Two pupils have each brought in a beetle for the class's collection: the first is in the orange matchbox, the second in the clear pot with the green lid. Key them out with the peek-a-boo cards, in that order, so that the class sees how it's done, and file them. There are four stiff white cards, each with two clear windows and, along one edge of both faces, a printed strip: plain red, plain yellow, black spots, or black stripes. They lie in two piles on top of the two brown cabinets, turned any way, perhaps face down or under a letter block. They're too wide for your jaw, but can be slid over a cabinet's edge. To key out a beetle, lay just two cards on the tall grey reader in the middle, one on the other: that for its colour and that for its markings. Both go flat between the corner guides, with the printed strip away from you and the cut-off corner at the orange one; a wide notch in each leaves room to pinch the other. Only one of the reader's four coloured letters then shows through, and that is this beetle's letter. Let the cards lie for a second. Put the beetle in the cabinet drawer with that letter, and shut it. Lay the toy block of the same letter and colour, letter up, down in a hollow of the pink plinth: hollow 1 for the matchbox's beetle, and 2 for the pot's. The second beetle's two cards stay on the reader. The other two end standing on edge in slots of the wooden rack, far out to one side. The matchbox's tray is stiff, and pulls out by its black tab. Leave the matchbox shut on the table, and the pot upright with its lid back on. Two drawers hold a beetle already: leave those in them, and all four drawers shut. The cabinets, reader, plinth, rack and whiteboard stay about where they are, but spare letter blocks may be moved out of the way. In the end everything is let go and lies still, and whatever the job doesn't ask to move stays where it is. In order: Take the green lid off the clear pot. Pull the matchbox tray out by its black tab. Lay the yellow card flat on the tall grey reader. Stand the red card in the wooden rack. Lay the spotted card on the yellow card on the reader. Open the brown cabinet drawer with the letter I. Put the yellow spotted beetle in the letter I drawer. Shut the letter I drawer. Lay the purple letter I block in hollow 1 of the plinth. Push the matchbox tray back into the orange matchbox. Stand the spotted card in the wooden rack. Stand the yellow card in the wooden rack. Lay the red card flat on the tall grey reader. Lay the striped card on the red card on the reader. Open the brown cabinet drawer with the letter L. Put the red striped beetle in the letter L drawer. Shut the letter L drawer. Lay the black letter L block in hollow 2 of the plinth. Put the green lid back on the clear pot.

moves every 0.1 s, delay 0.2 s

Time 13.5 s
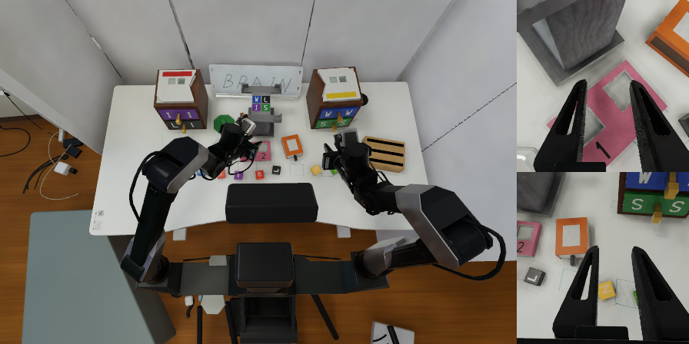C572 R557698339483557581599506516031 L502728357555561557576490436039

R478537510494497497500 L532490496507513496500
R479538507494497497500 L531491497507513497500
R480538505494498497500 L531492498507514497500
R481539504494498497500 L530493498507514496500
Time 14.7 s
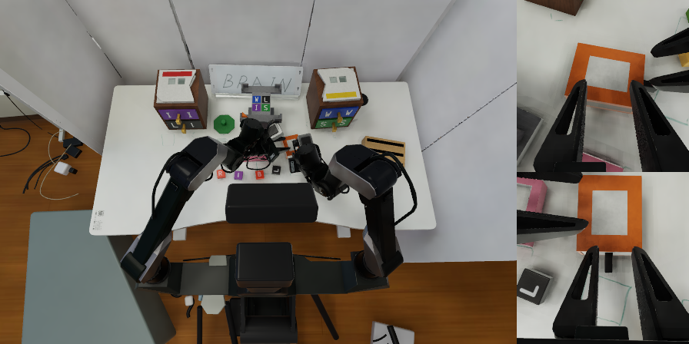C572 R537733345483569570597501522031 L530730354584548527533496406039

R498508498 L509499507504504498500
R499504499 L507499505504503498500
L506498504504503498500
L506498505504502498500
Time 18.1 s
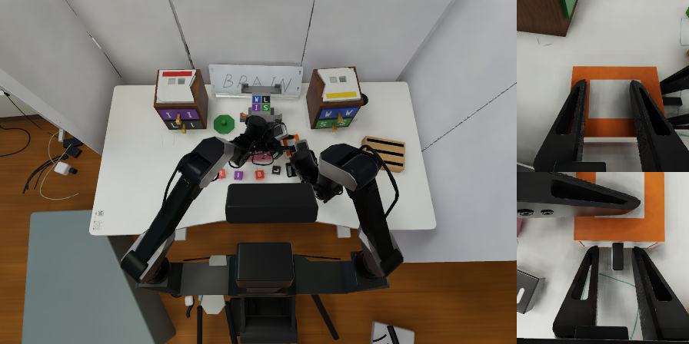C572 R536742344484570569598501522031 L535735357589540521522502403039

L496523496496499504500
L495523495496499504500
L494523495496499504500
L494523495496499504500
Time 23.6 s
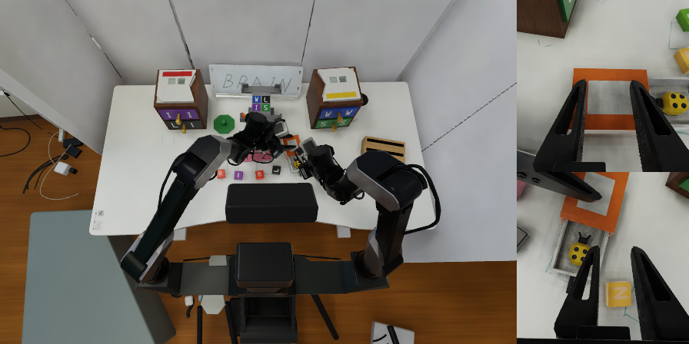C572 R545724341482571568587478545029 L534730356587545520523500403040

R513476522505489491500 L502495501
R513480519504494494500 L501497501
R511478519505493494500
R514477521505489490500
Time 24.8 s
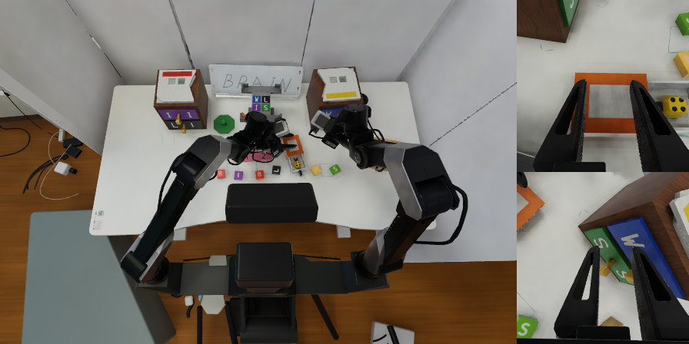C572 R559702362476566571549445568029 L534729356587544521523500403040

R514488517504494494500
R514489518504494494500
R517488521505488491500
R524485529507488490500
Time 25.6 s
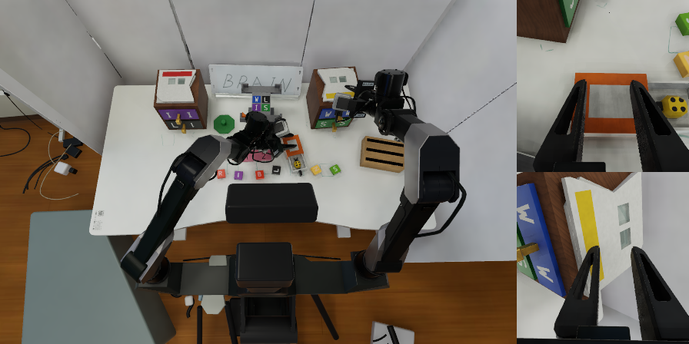C572 R572688380467560573507424565029 L535729356587544521523500403040

R526503528507489491500
R517506518503493495500
R515508515503495496500
R514508515504493496500
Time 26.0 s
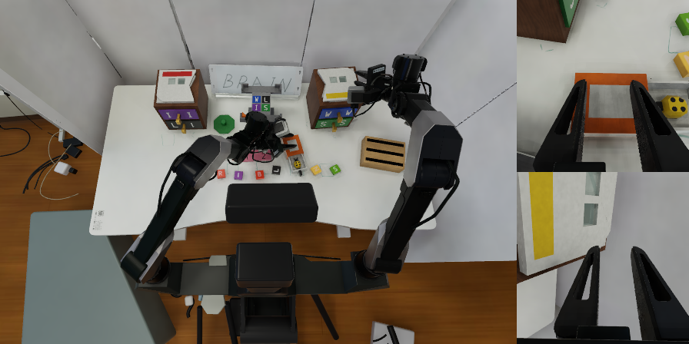C572 R581686390462555574487418555029 L535729356587544521523500403040

R516508515504494496500
R514509512503496496500
R509507508502497498500
R506507505
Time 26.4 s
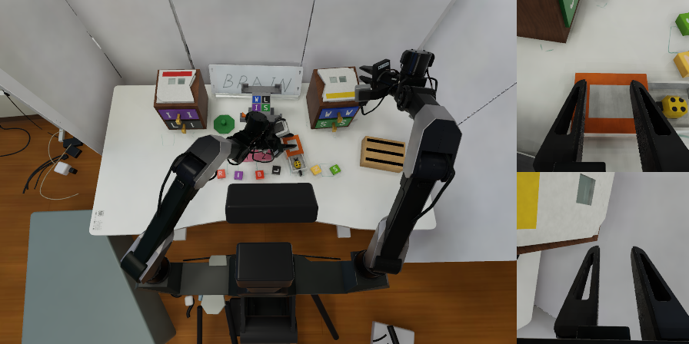C572 R585688396458553574477415548029 L535729356587544521523500403040

R505508503
R504509502500499499500
R503509502
R504509502501499499500
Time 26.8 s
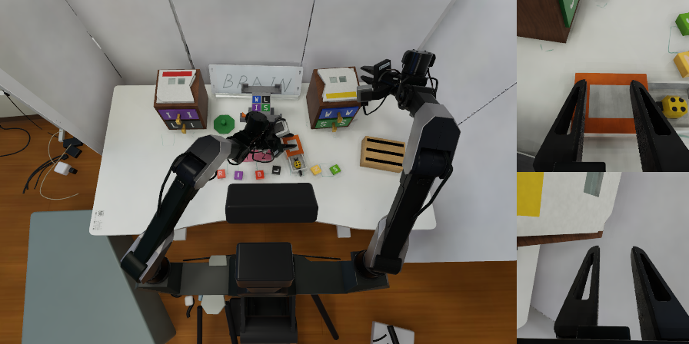C572 R587690397457553573475415547029 L535729356587544521523500403040

R504509502
R504507501
R502504500
R502501500
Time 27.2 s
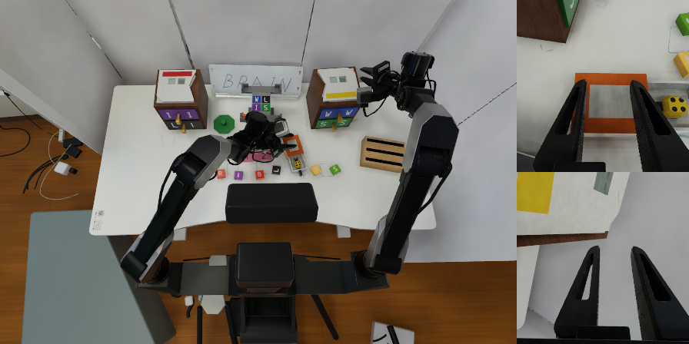C572 R588693398457553573473415546029 L535729356587544521523500403040

hold
hold
hold
hold
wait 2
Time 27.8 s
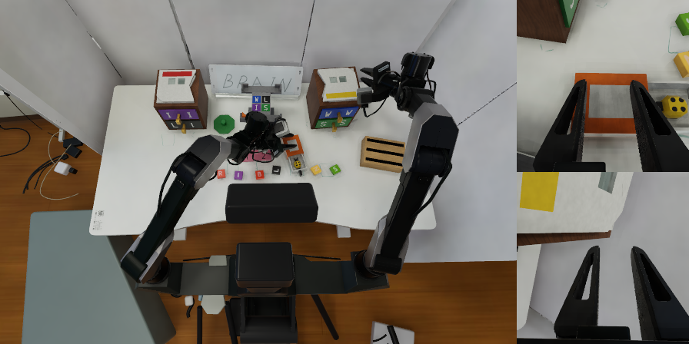C572 R588693398457553573473415546029 L535729356587544521523500403040

hold
R501505501
R502509502
R496508500
R490505499
R482500499
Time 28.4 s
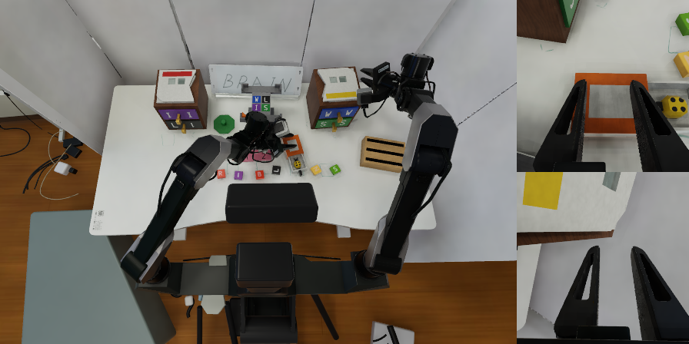C572 R589695399457553573473415545029 L535729356587544521523500403040

R476499499
R481497498
R483498498
R483499498
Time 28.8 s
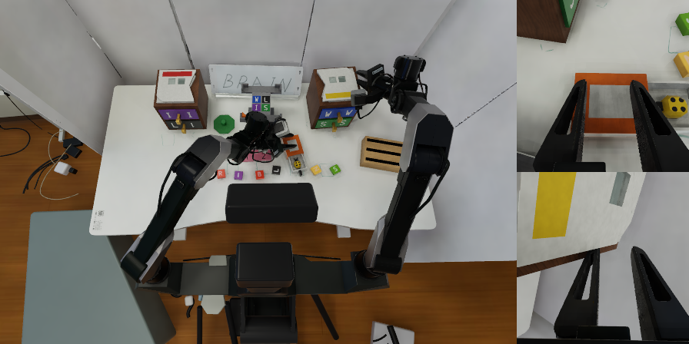C572 R585697399458553574473415546029 L535729356587544521523500403040

R482499498
R485499498
R487499498
R488499498
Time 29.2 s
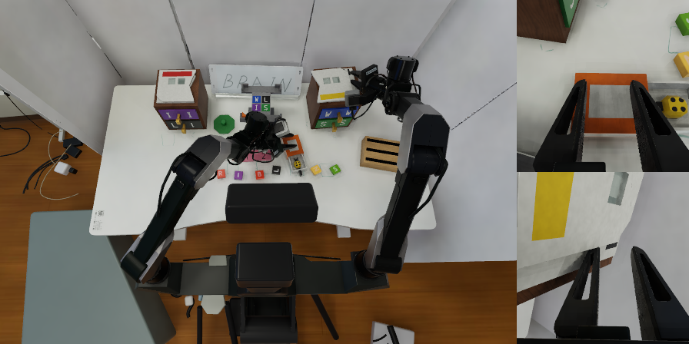C572 R580696398458553573473415546029 L535729356587544521523500403040

R488499498
R487499499
R489499499
R492499499
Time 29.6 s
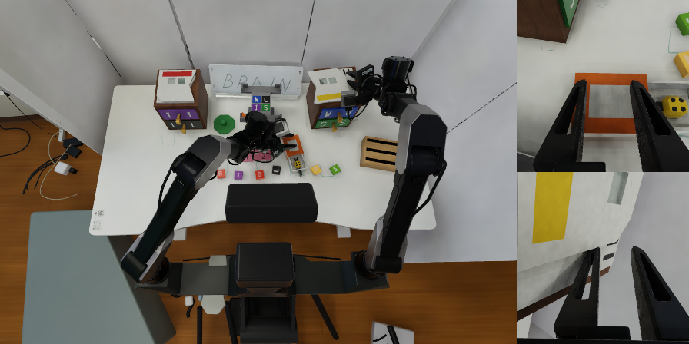C572 R577696398458553573473415546029 L535729356587544521523500403040

R495499499
R496499499
R496499499
R496499499
R497499499
hold
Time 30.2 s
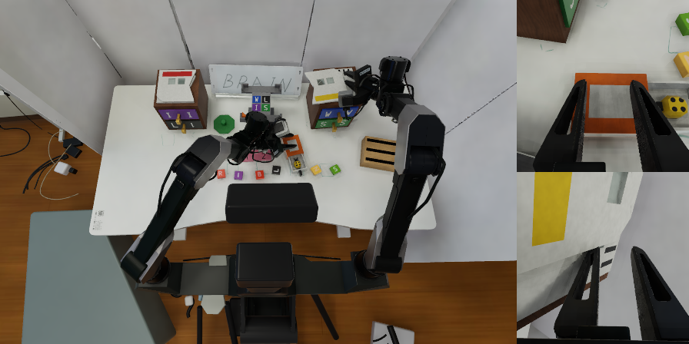C572 R575696398458553573473415546029 L535729356587544521523500403040

hold
hold
R502491501500500500495 L499496496504502499489
R504482501500500500495 L499493493508505499489
R500481498501503507500 L495489490513507499493
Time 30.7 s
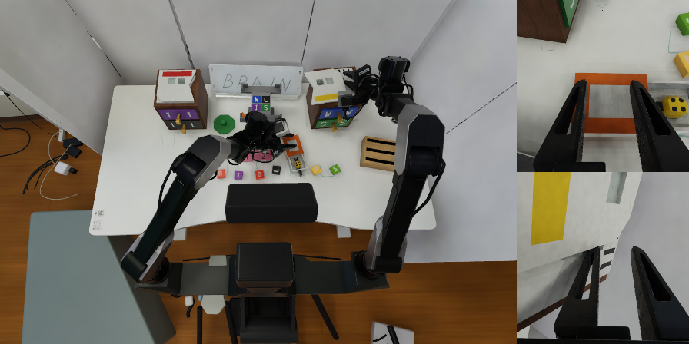C572 R575696397457553573473415546028 L535729356588544521522501403038

R494486494501507515500 L493484490516508499500
R492494489499508517500 L490482492517508499500
R491496488499508516500 L489479494518508498500
R491496488498508516500 L486479497518508498500
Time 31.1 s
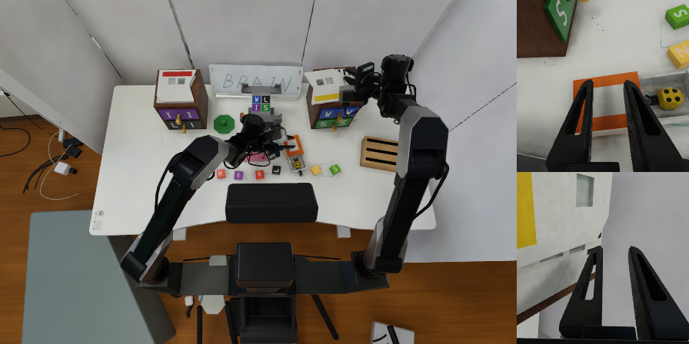C572 R573691396455548576489413548025 L533725352590539520512520403029

R491495488498508516500 L483479500517507498500
R492496489497509515500 L481479503517506498500
R491498489497509515500 L480478505518506498500
R490498490497508515500 L479478506518506498500
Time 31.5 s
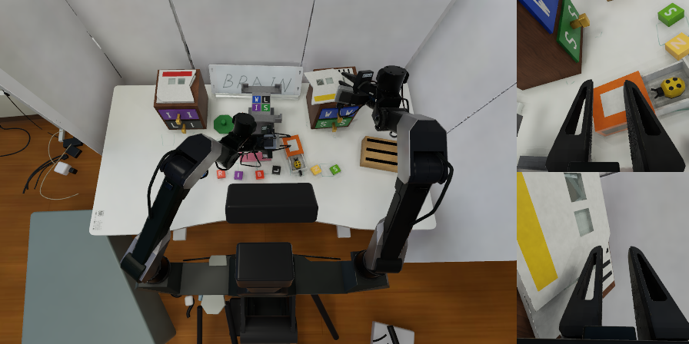C572 R569690392454539580517416552025 L528717351593531517502545411029

R491499490496508515500 L478478508518506498500
R491499490496509516500 L477478508519505498500
R491498490496509516500 L477477509519504497500
R491499491496509515500 L478477508518504497500
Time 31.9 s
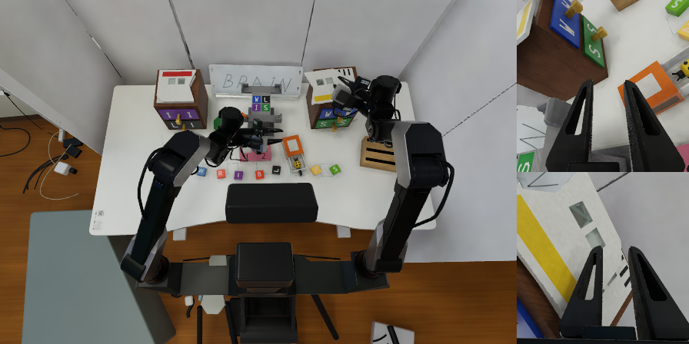C572 R565689388456534583543427553025 L521709353596524515495567426029

R492499492496509515500 L478478508519504498500
R491500492496508515500 L479478507519504498500
R492500492496509515500 L479478507519504497500
R492500493497509515500 L478478507519503498500
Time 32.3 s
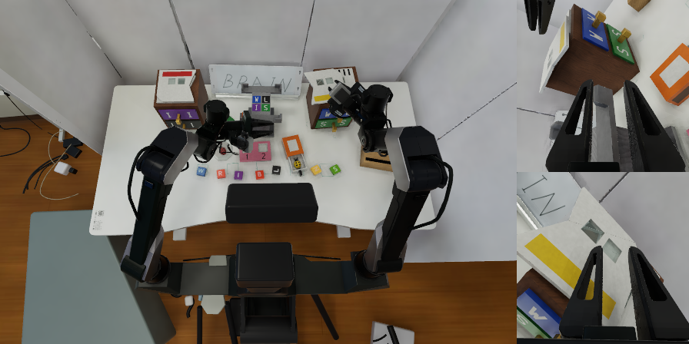C572 R561689385460529587566444550025 L513701355598517514493585447029

R492500493497509515500 L478479507519503498500
R493501493496509516500 L479478507519503498500
R493500493496509516500 L479477507519503498500
R493501493497509515500 L479477507520503498500
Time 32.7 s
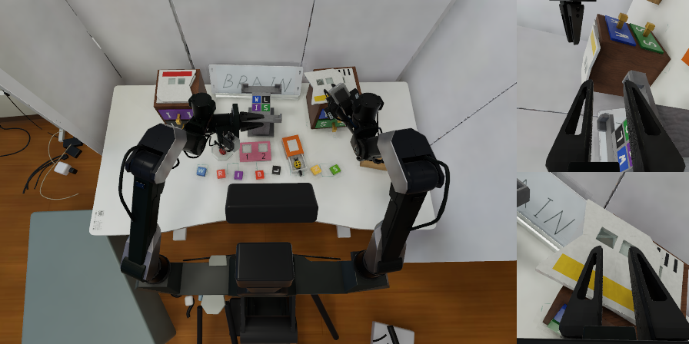C572 R558689382466525591585468541025 L504692358599509511494597476029

R493501493497509515500 L479478507520502498500
R496502496498505508500 L486486505512501498500
R497502497499504507500 L488489504510501499500
R498501497499506510500 L488489503512502499500
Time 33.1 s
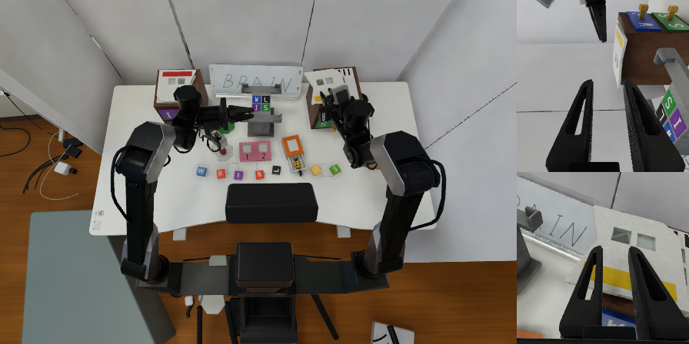C572 R555689379472524593594486532025 L498685359600505509495600498029

R496502496498505509500 L486488504512501499500
R498502498499503505500 L491492503507500500500
R499501499499503504500 L493494503506500500500
R499502499499504505500 L493494502506501499500
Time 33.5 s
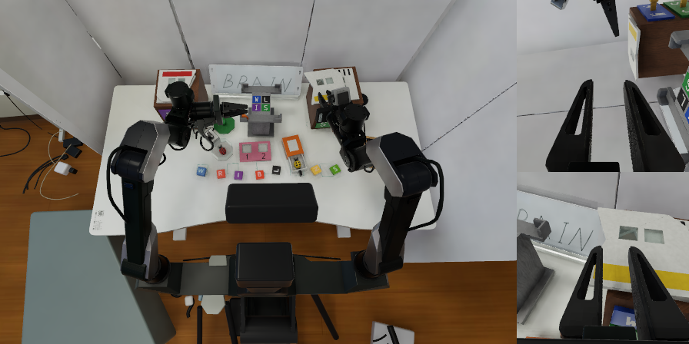C572 R554689378475522594597498526025 L494682360600502507497599513029

R498502498499503505500 L492494502506501499500
R499502498499503504500 L492495503506501500500
R500502498499503504500 L493495503506501500500
R499502498499503505500 L493495502506501500500
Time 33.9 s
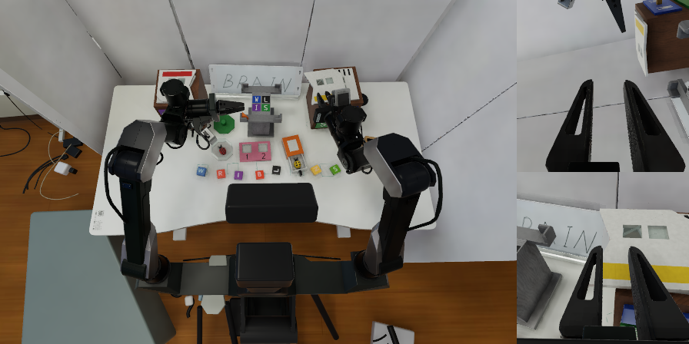C572 R553689377478521595597506522025 L492679361600501506498598521029

R499501499500502503500 L495496501505501500500
L497498501
R501502501 L498499501
R502502501
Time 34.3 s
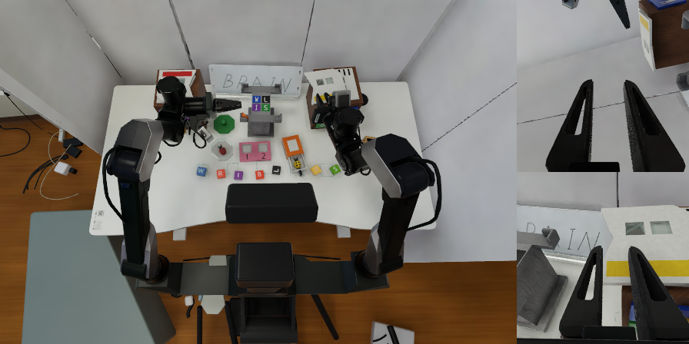C572 R552689376479520596598511519025 L490678362600501504498596528029

R502502501
R502501501
hold
hold
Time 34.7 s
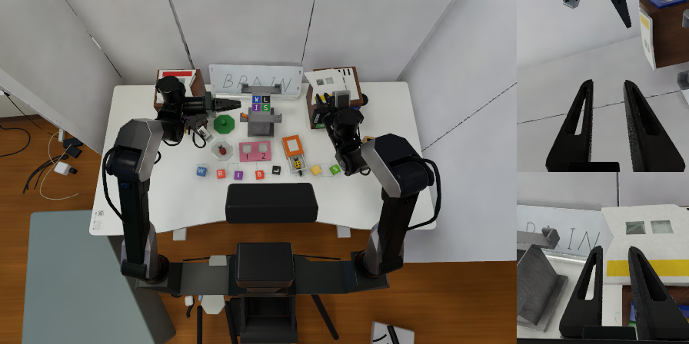C572 R552690377479521596598511519025 L489678362600501504498596528029

R498500498499505507500 L492495503508502500500
R496501495499508515500 L484489506515503499500
R492502492499508516500 L481488510515503499500
R493503492498508516500 L483490510514503500500
R493502493499508516500 L491496506507501500500
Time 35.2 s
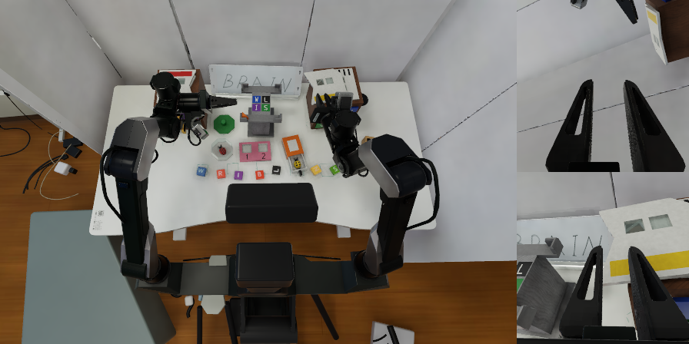C572 R552689376485519597596525510025 L486674363600500500500591541029

R494502494500508516500 L497500503
R494503494500508516500 L500502500
R494504494500508516500 L501503500
R494503494501508516500 L501503500
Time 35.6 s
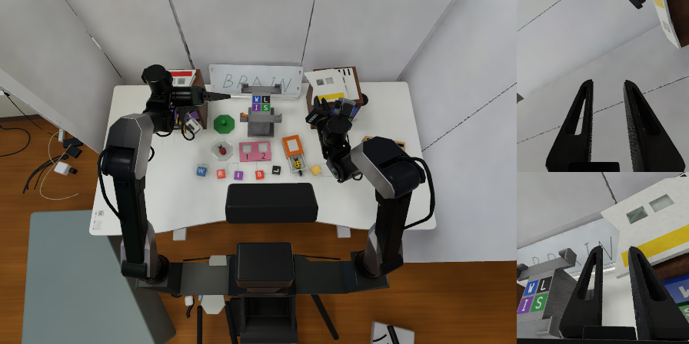C572 R551690373494517598588548497025 L482672365600499499501586551029

R495503494501508516500 L501503500
R495503495501508516500
R495503497502508516500
R494503497503508516500
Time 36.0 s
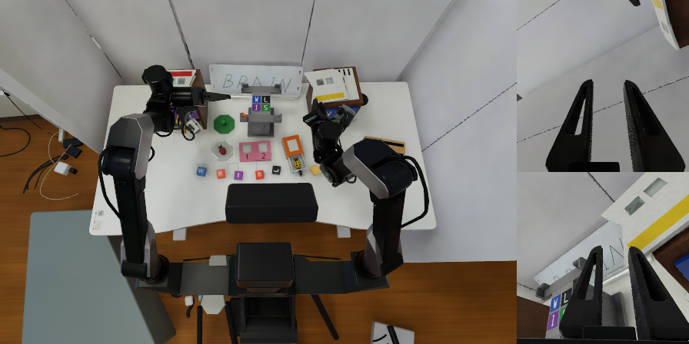C572 R550691371503515599572568487025 L482673365600499499501586551029

R494504498503508516500
R494505498503508516500
R495505499503509516500
R495506500504509516500
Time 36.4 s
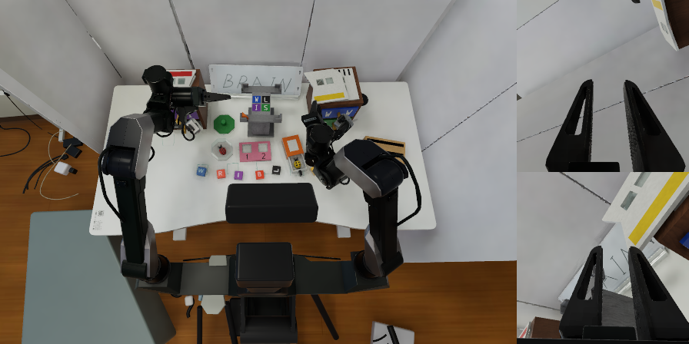C572 R549692370513513598551584482025 L482673365600499499501586550029

R494506501504509515500
R495509503504509515500
R494509504505509515500
R495512505505509514500
